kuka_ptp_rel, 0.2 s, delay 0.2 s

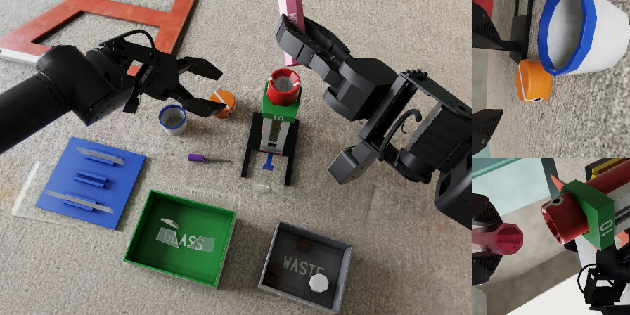R joints -46 -44 34 -116 80 -32 27, 555 12 358, 68 72 -15, -59 66 46, 33. L joints -65 48 -74 -74 -131 -15 42, 607 145 72, 30 -78 -54, 93 36 0, 81. Camera 157 -5 761, 40 10 -91, 25 -97 0

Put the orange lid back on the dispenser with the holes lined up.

R: PTP_REL {A1 3.56, A2 -10.10, A3 -3.82, A4 -5.29, A5 -1.85, A6 -2.41, A7 -5.12}
R: GRIP(19.0)
L: GRIP(82.0)
